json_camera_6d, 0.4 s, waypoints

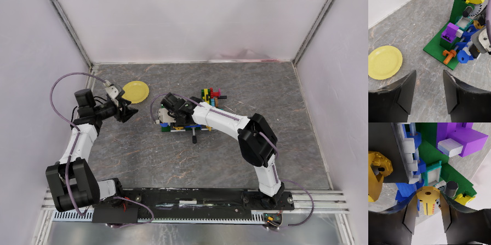R 39 -32 988, 1 -3 100, -6 -100 -3, 40. L -217 -68 929, 74 -40 54, 65 66 -38, 47. Camera 962, -3 -48 -88
{"right": {"position": [0.039, -0.032, 0.988], "rotation": [-0.998, 0.056, 0.010, -0.056, -0.998, -0.027], "gripper": 0.040}, "left": {"position": [-0.217, -0.068, 0.929], "rotation": [0.203, -0.633, -0.747, 0.645, 0.660, -0.384], "gripper": 0.047}}

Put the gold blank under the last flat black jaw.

{"right": {"position": [0.036, -0.025, 0.987], "rotation": [-0.998, 0.066, 0.011, -0.066, -0.998, -0.016], "gripper": 0.000}, "left": {"position": [-0.217, -0.068, 0.929], "rotation": [0.203, -0.633, -0.747, 0.645, 0.660, -0.384], "gripper": 0.048}}
